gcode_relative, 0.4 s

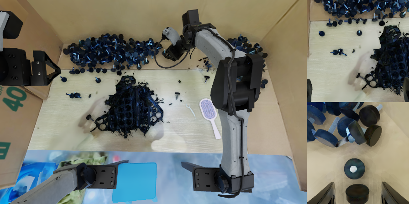R 566 -64 24, 32 46 -83, 81 -58 -1, 49. L 272 292 320, 49 0 -87, -1 -100 -1, 98. Camera 91 1 607, 34 2 -94, 2 -100 -1

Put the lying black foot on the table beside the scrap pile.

T1 G91 G1 X-0.6 Y0.2 Z-0.7 A0.1 B0.0 C0.0 S49.5
